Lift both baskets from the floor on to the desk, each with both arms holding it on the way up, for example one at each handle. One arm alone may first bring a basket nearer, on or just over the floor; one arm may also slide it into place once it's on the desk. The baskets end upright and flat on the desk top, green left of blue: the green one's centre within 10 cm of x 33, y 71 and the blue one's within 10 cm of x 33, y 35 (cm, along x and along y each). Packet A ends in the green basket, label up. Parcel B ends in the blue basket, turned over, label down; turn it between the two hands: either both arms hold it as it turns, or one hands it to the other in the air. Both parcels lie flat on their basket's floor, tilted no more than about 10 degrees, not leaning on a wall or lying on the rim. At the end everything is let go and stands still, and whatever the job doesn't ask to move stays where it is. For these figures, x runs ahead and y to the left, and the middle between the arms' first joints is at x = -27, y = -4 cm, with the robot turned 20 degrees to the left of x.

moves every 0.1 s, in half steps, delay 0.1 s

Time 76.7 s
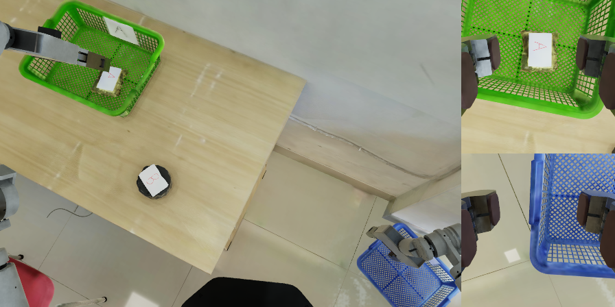C572 R632889279508599510564503423101e654747199 L402707380510592538596501472101e373653275

hold
hold
hold
hold
hold
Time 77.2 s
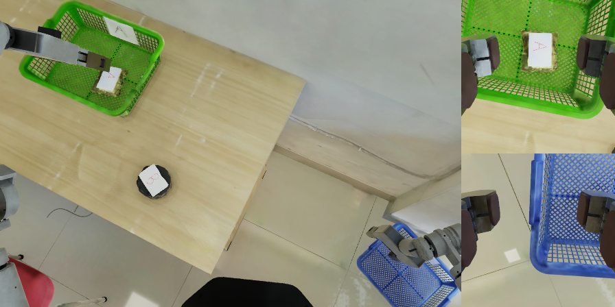C572 R632889279508599510564503423101e654748200 L402707380510592538596501472100e373653275

R500510503e495504503
R501540508e480512509
R504570511501498498500e463520514
R506582505502498497500e456524516
R508576499502498497500e459520513
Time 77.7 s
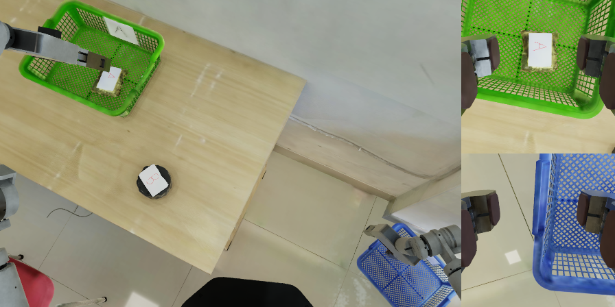C572 R633903282509599513565504424101e648751202 L402707380510592538596501472101e373653275

R505552497e470514509
R502520497e486506504
R498504499
hold
hold
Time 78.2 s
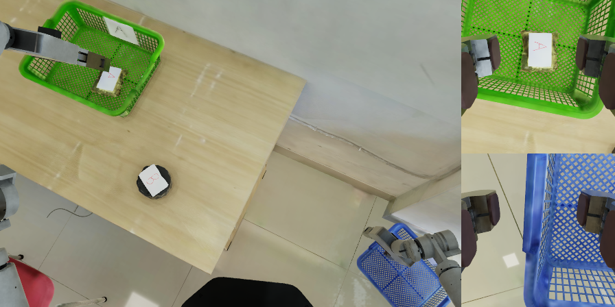C572 R634908281510599512565503424101e644753203 L402707380510592538596501472102e373653275

hold
hold
hold
R500500500500500500470
R500500500500500500470
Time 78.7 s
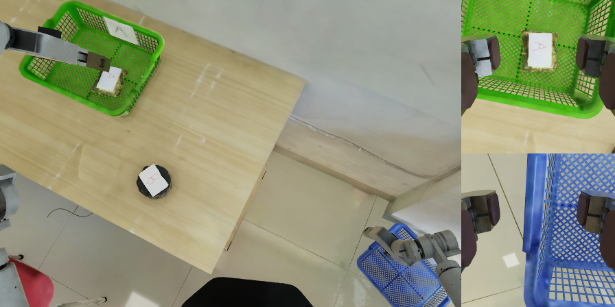C572 R634908281510599512565503424069e644753203 L402707380510592538596501472101e373653275

R500500500500498500472
R500500500500498500470
R501500498500500500491
R500498500500500500486
R500498500500498500491
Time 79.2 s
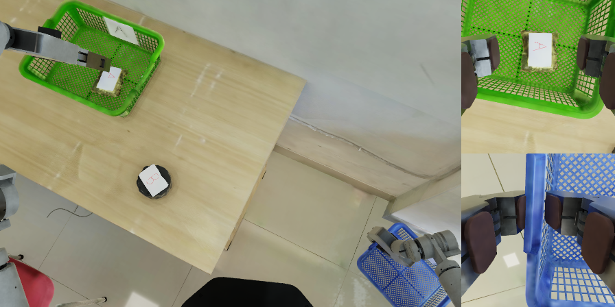C572 R633908281510599512565503424024e644753203 L402707380510592538596501472101e373653275

R500500500500500500486
R500498500
hold
hold
hold
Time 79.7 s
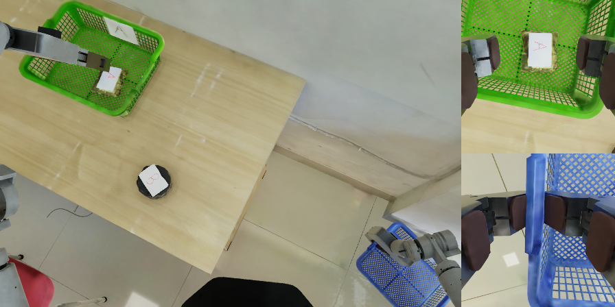C572 R633908281509599513566503425016e644753203 L402707380510592538596501472101e373653275

hold
hold
hold
hold
hold
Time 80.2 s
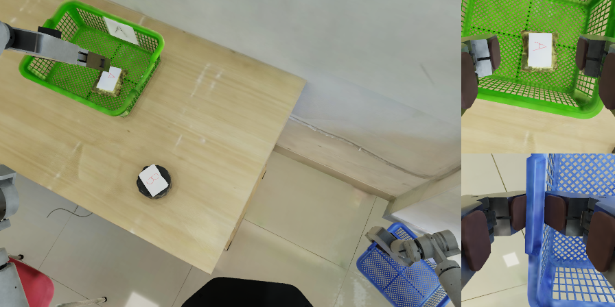C572 R633908281510599513566503425015e644753203 L402707380510592538596501472102e373653275

hold
hold
R469502501500490500500e488506503
R388510503499462502500e459518510
R291514503498432503500e424530519
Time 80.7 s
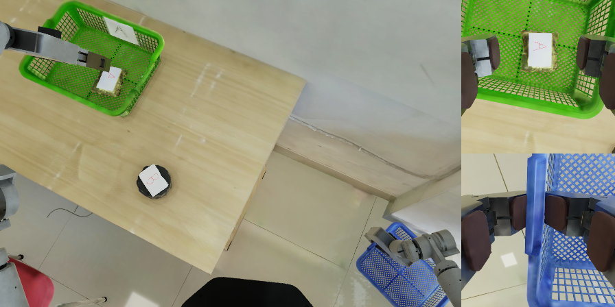C572 R625908281509599513575502433015e639754204 L402707380510592538596501472100e373653275

R227504500501416506500e398536519
R215490496502412507500e393532512
R255480490505426507500e406524509
R338480494506454505500e439514503
R434492496502482501500e473504502
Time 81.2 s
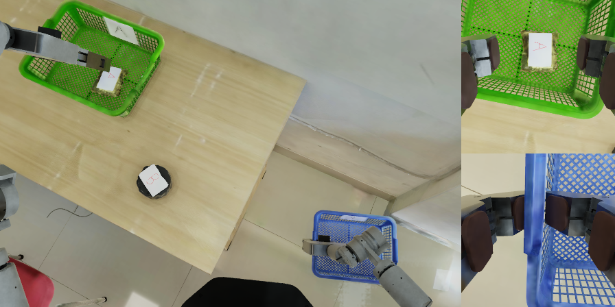C572 R563906280494598518600507495016e620761207 L402707380510592538596501472101e373653275

R488500498
hold
hold
hold
hold
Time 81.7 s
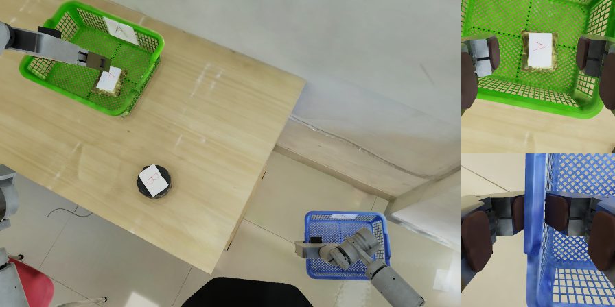C572 R562906279494598517600507497016e617761207 L402707380510592538596501472101e373653275

hold
R500498500500500500540
R500498500500500500540
R500496500500500500540
R498494499500500500540e514492511
